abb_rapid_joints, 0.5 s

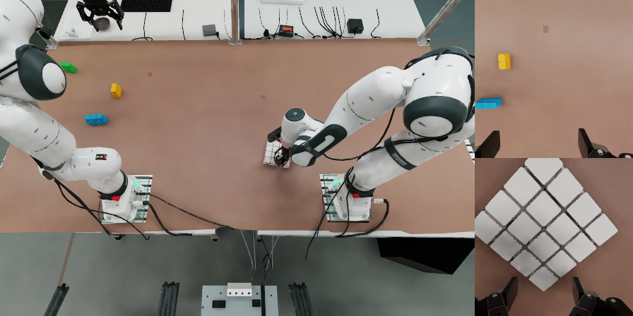R joints 27 -1 37 -166 8 157 22, 132 -252 42, -11 -10 -99, 56 -83 2, 69. L joints 4 3 -6 -91 0 87 -7, 544 496 444, -10 -1 -99, 7 -100 0, 89. Camera -300 -8 1109, 39 0 -92, -1 -100 -1
T_ROB_R: MoveAbsJ [26.7,-0.7,36.6,-165.8,8.1,157.0,21.6], vmax, fine, tool0;
T_ROB_R: g_MoveTo 69.3;
T_ROB_L: MoveAbsJ [3.7,3.5,-6.3,-90.5,-0.4,87.2,-7.3], vmax, fine, tool0;
T_ROB_L: g_MoveTo 89.3;

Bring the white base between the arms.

T_ROB_R: MoveAbsJ [26.4,5.1,34.9,-165.3,3.9,160.4,24.0], vmax, fine, tool0;
T_ROB_R: g_MoveTo 69.0;
